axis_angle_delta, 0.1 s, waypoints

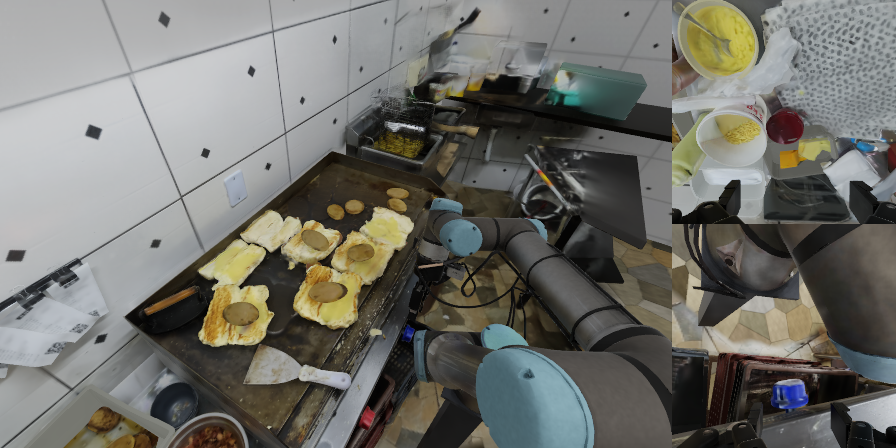R 221 -528 152, -6 45 -89, 1 89 45, 59. L 377 575 431, 51 0 -86, -3 100 -1, 87. Camera 147 8 904, 40 -64 -65, -85 -53 1

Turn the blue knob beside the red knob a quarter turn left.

right position: -0.5 0.0 -0.8; rotation: 0.75 0.42 -0.52 0.2; gripper: 6.0
